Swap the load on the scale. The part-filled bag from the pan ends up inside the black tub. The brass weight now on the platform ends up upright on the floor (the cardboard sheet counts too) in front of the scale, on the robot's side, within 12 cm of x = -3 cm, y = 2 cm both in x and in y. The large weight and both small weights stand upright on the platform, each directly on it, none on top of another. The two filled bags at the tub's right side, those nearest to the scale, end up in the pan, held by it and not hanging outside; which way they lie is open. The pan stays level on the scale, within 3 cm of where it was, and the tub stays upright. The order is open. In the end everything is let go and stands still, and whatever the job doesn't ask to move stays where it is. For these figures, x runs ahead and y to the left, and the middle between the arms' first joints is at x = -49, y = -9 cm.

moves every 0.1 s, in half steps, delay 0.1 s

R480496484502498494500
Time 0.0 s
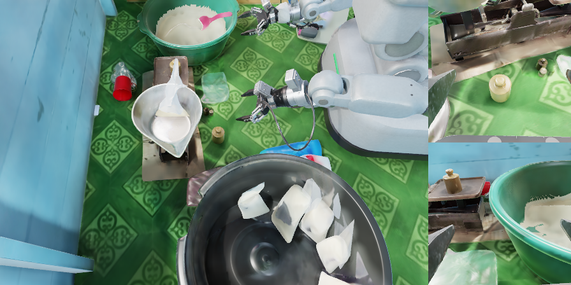C562 R526694493404527490490501599102e681641502 L521697391421559519522499597102e666639350

R458492470502494488500
R440476460502492488500e448522546
R440476460504492486500e440522554
R440478456506492488500
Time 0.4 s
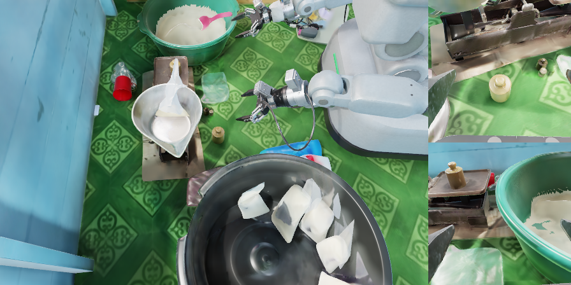C562 R518694488408537487487500599102e675644506 L521697391421559519522499597102e666639350

R440480454504492488500
R440484456502492486500e422526522
R438484456502492486500e416524526
R438488458506492488500
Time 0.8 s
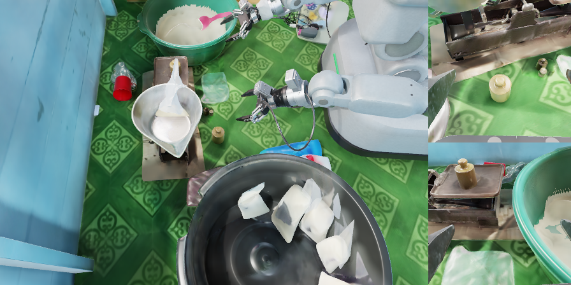C562 R507692479414548484481499598102e661649510 L521697391421559519522499597102e666639350

R440492458504492488500
R440496458504492486495
R440496458502492484495e398508514
R440498456502492486492e380490556
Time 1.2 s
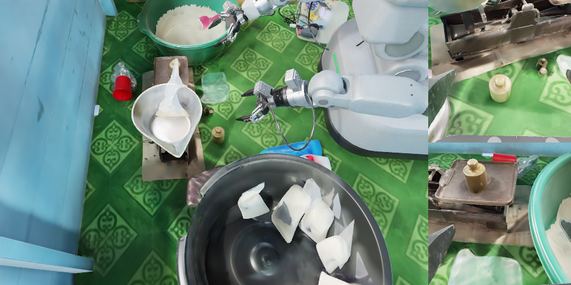C562 R496692471421558481476499597099e643652512 L521697391421559519522499597102e666639350

R438500464506492486494
R440508464508492486491
R440506464510490488494
R448510464508490486492e370440542
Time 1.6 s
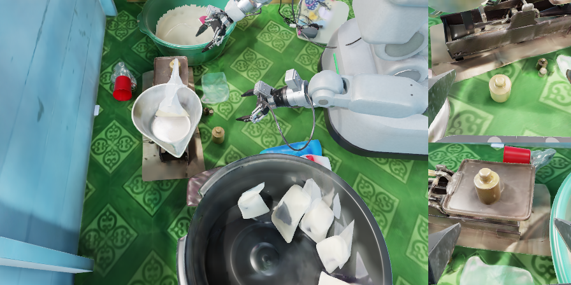C562 R484694461430568477471502596088e614645526 L521697391421559519522499597102e666639350

R454510476508492488494e392444528
R458506484506496492500
R476504492
R482504492502498496495e460474506
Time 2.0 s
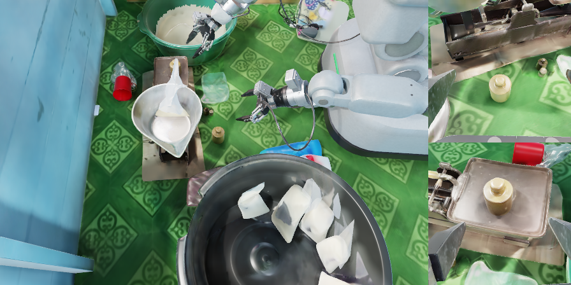C562 R477695457435573477468501595083e598637530 L521697391421559519522499597102e666639350

R484508488502496494495e456468508
R478502496504498498500
R482502496504498498500
R488504490e466474504
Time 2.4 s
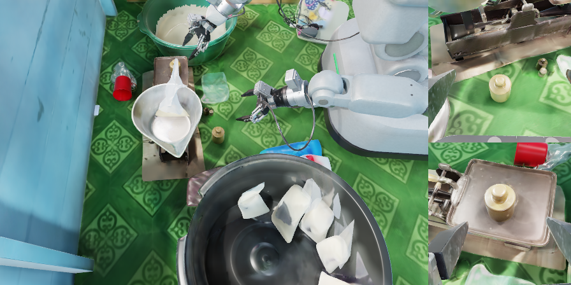C562 R474696455438575477466500594078e591633530 L521697391421559519522499597102e666639350

R488502490500498496500e460466508
R486502498
R484502500504500498500
R492502494e478482500
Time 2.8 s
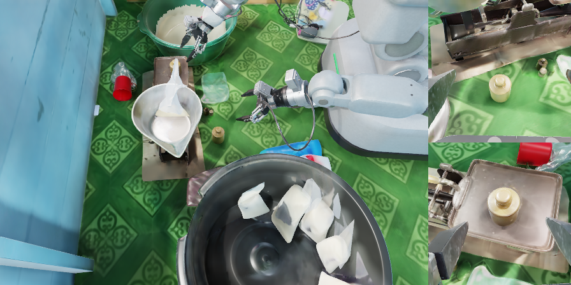C562 R471697454440577477465500594078e585629530 L521697391421559519522499597102e666639350

R498498496e484482506
R498498504
R498500504
hold
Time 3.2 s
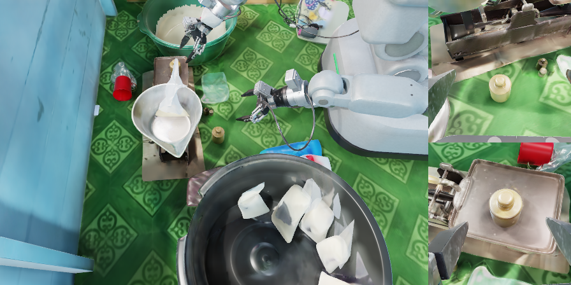C562 R471697453440577477465500594078e583627530 L521697391421559519522499597102e666639350

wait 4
R488518496
R476534492
R474542490e468482480
R476536494e466478486
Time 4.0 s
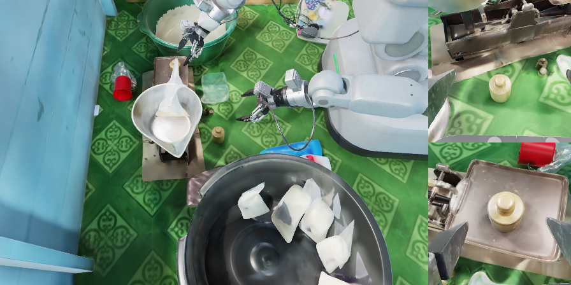C562 R468701452440577477465501594078e581627528 L521697391421559519522499597102e666639350

R478528498
R488518496
R492514494
R490514494e480482494
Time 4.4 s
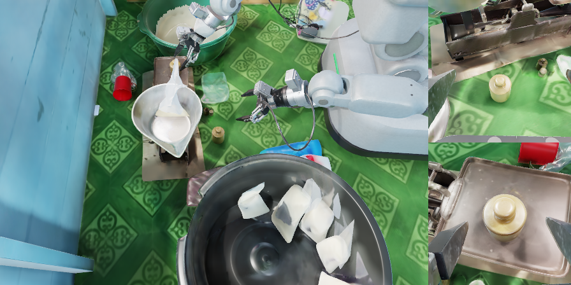C562 R464706451440577478465500594078e576624525 L521697391421559519522499597102e666639350

R490514494e478478496
R490512498
R492512494
R494512492
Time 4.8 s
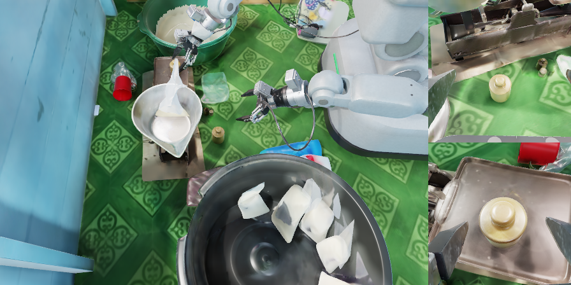C562 R462709451440577478465500594078e573622523 L521697391421559519522499597102e666639350

R492510494
R494506496498498500460e488488496
R498502496498498500460e490488502
R500500502502500500460
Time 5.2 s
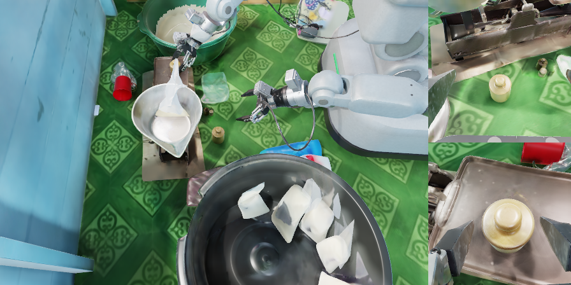C562 R461710449440577476464501593048e572621522 L521697391421559519522499597102e666639350

R500502504502500500472
R500502502500500500477
R502502500500500500477
R502502502500500500477
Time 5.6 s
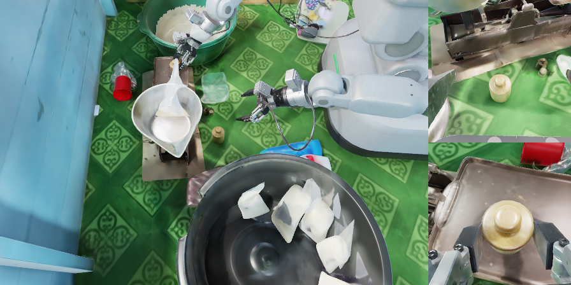C562 R461710450440577477465501594044e571620522 L521697391421559519522499597102e666639350

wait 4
R510472498
R518442496
R530442482
R544452466
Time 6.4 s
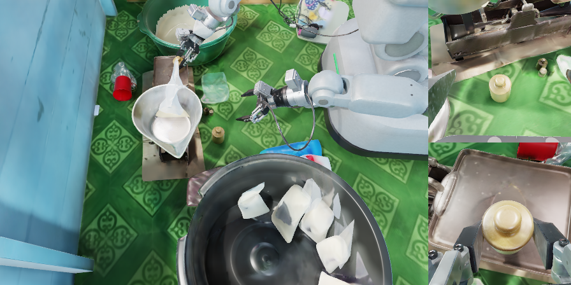C562 R465706452441578479465500594044e573620526 L521697391421559519522499597102e666639350

R562478464e512494526
R566492466e510494522
R560494468
R558494468
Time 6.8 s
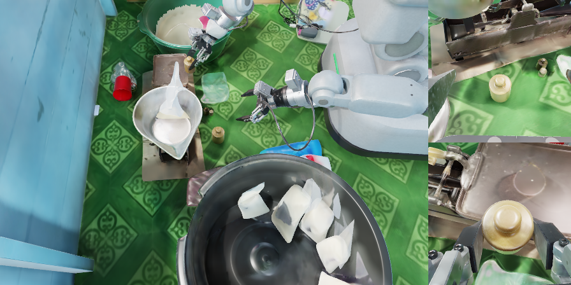C562 R477704447441577478465500594044e577620531 L521697391421559519522499597102e666639350

R564504468
R564508470
R562514472
R560518472e514512502
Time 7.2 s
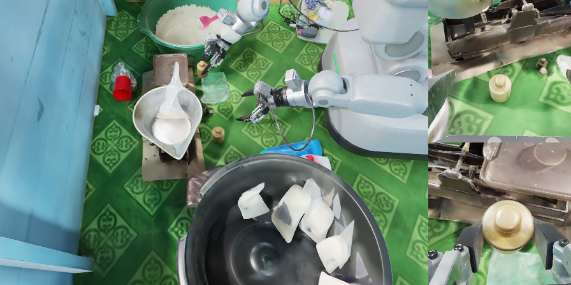C562 R490707443440577478465500594044e581623533 L521697391421559519522499597102e666639350

R556522474e512512500
R554526476
R554528476
R556528476
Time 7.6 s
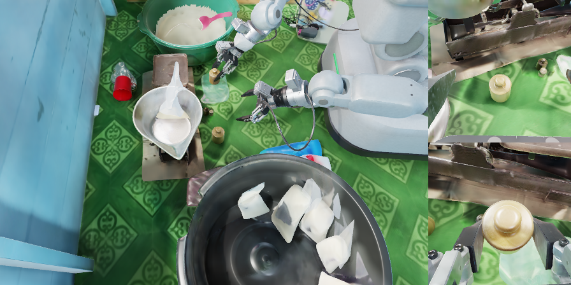C562 R502713440440577478465500594044e585626533 L521697391421559519522499597102e666639350

R556528472
R556528470
R556528470
R554528472e532530486
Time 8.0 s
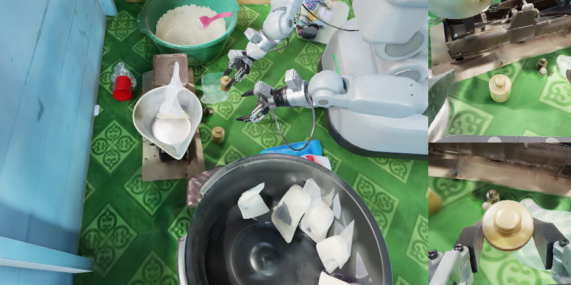C562 R514721437440577478465500594044e590631532 L521697391421559519522499597102e666639350

R552532472e532532484
R550538474
R538544480
R532552482
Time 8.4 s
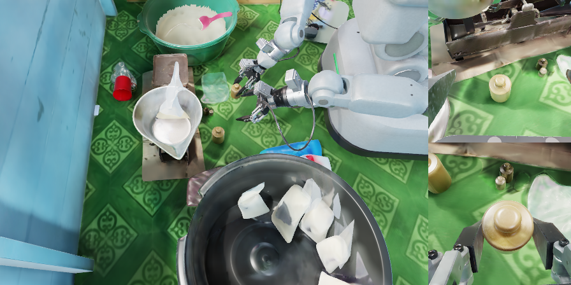C562 R524729433440577477465500594044e595636529 L521697391421559519522499597102e666639350

R520552486
R510546488
R502536492
R498516492
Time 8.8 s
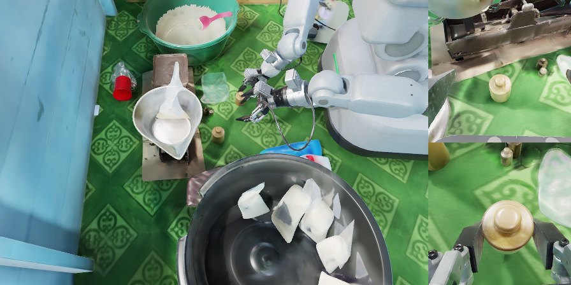C562 R529740432441577477465500594044e598639526 L521697391421559519522499597102e666639350

R496512490e510510488
R492512488e510512486
R496514488
R494510492
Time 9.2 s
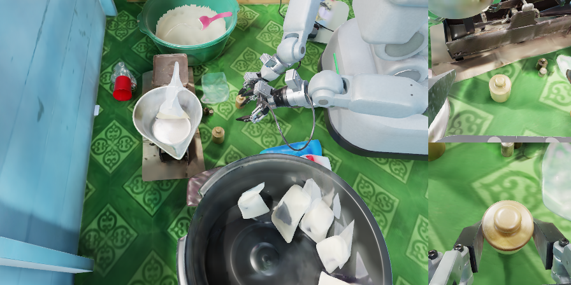C562 R530745432441577477465500594044e599641524 L521697391421559519522499597102e666639350

R492506488
R492506488
R494506488
R494506490
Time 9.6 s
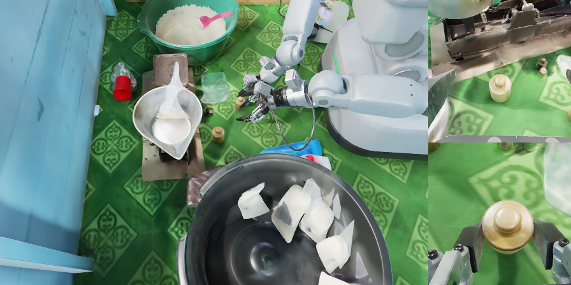C562 R529748432441577478465500594044e600642522 L521697391421559519522499597102e666639350

R496500490
R500500492
R500500494
R500500494
R500500494
R500500494
R500500494
R500500494
R500500494500500498529
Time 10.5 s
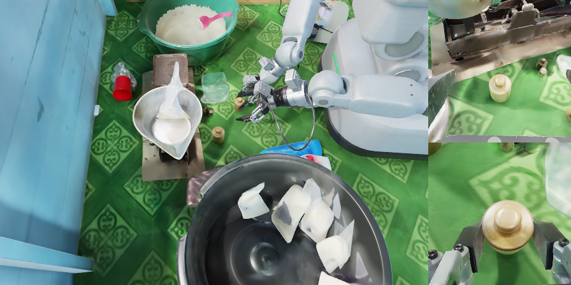C562 R528748432440577477465500594044e600642521 L521697391421559519522499597102e666639350

R500500494500500498529
R498498492500500500523
R498496496500500500507
hold
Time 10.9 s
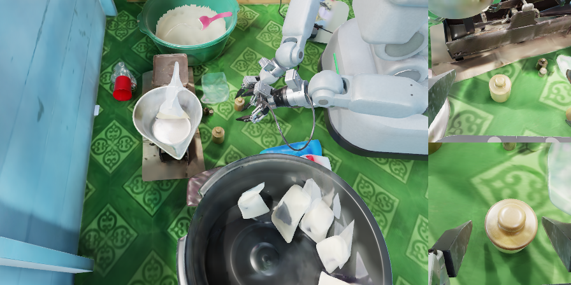C562 R529748431441577477465501594071e600643521 L521697391421559519522499597102e666639350

hold
hold
R504470504
R512442506
R508450500
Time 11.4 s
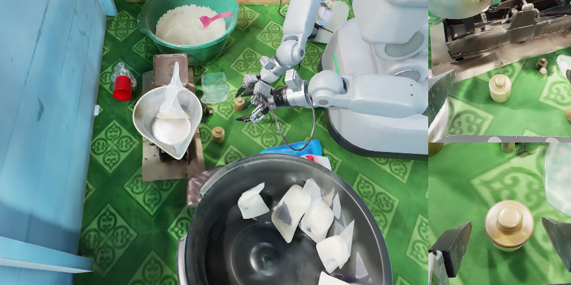C562 R530743432441577478465500594071e600641524 L521697391421559519522499597102e666640350

R510450506 L496518498498502496500
R514442520 L494536498498504494500
R512430526498500502500 L492544496498506492500e468504476
R508454508e518492528 L496528498498504494500e476500476
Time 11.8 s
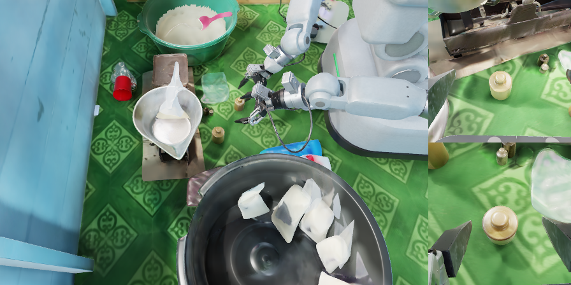C562 R532734435440577478465500594071e601638530 L520702391423561520524499597102e664640349

R506464522498502504500e524492530 L492534496496504494493
R512462542498504504500 L490550500498506490493
R510470540 L492544496498504492495
R508470536496502504500 L490548494496506492495
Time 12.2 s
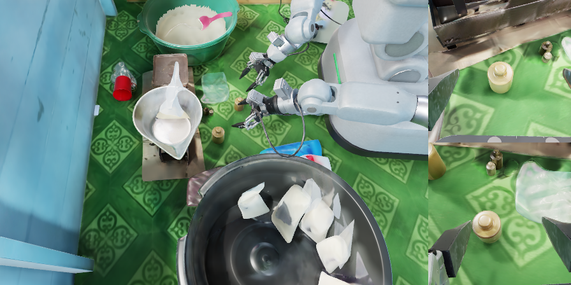C562 R532726442438575478467500594071e605635538 L518709390427565521527499596096e657641346

R508466544496502506500 L490562496496508488500e452506476
R510466558498502504500 L486570490494508486493e442506476
R510464550498502504500 L486570492494508486495
R508462550498502506500e536470544 L488572496496508486493
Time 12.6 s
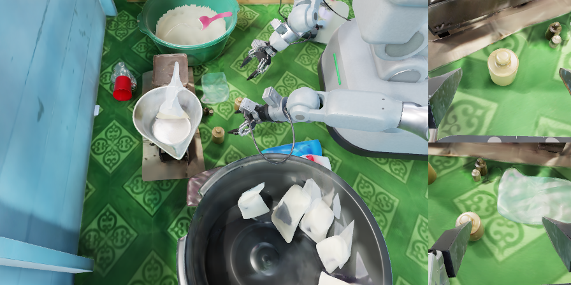C562 R533719452435573478468500595071e609629547 L516721389434572523532500595090e649643343

R510464552498502504500e538468542 L486570494496508488495
R512466554496504504500 L492544492496504492500
R508462552496504506500 L496516494
R510464552 Le490492484
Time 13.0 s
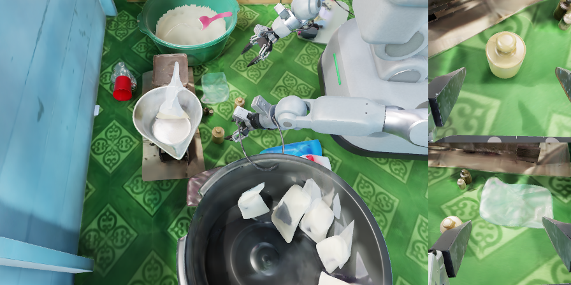C562 R534711463431570479471500596071e615621556 L514732389440576524536499593085e641644343

R510464552498502504500 Le490490480
R506466548498504506500
R508472540
R508478530498500502500
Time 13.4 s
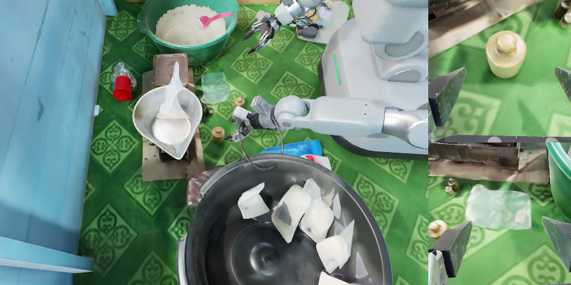C562 R535703475428567480473500596071e620612564 L514732389440576524536500593085e640644341

R506488516
R506492514
R506490514498502502500 Le492490482
R504488518e518488508 Le490490480
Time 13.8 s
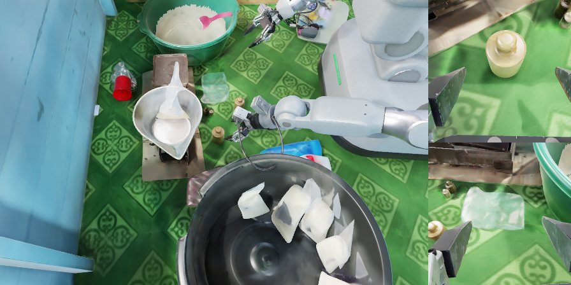C562 R535701478428566479473501596071e622608566 L514732389440577524536499593085e640643340

R506492512
R506494512
R506494510
R506494512
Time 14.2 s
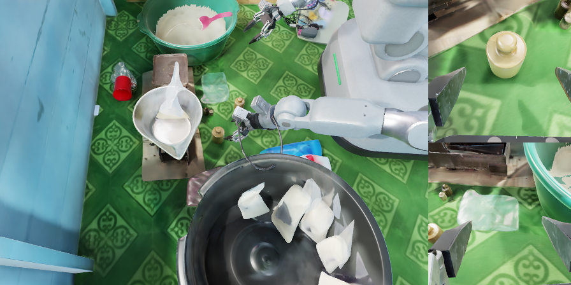C562 R536699481427565480474500597071e625606568 L514732389440577524536500593085e638642339

R504494510500500502500 Le492490482
R502498504 Le492492484
R504502500
R506502500
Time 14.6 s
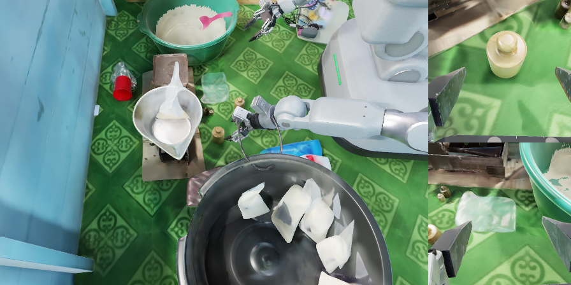C562 R535698483426564480474500597071e625604569 L514732388440577524536500593085e637642337

R506502500
R504502500
R504502500
R504502500
